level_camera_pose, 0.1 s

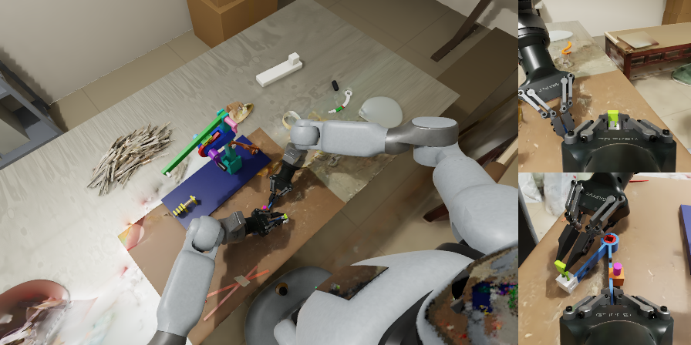R 41 947 322, -38 71 -59, -84 0 55, 5. L 85 902 267, 80 50 34, 39 0 -92, 16. Camera 960, 0 90 44, 100 0 0
R510737330462571441416500555005 L521725317580550534539500408016

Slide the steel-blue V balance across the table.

R511737330462571441416500555020 L521725317580550534539500408000
